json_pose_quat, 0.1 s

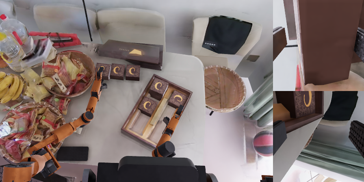R 474 -189 124, 81 -41 -42, 37 -21 91, 71. L 728 248 71, 96 -10 -27, -27 3 -96, 72. Camera -38 48 1364, 45 0 -89, 2 -100 2
{"right": {"position": [0.474, -0.189, 0.124], "rotation": [0.455, 0.722, 0.436, 0.287], "gripper": 0.071}, "left": {"position": [0.728, 0.248, 0.071], "rotation": [0.402, -0.534, 0.593, -0.449], "gripper": 0.072}}

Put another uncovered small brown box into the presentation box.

{"right": {"position": [0.473, -0.189, 0.124], "rotation": [0.455, 0.722, 0.436, 0.286], "gripper": 0.073}, "left": {"position": [0.728, 0.245, 0.075], "rotation": [0.399, -0.536, 0.594, -0.447], "gripper": 0.066}}
